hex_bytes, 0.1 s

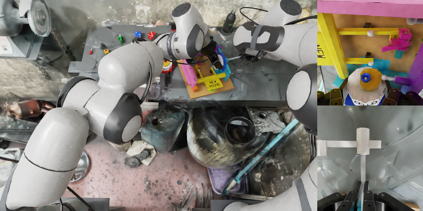R 387 839 604, -4 98 19, 27 20 -94, 8. L 267 845 572, 54 84 -2, -27 19 94, 63. Camera 922, 1 92 39, 100 -1 0

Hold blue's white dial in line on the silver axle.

7FE8037FD800800800FFF8087FC7FD8048087FCBF5
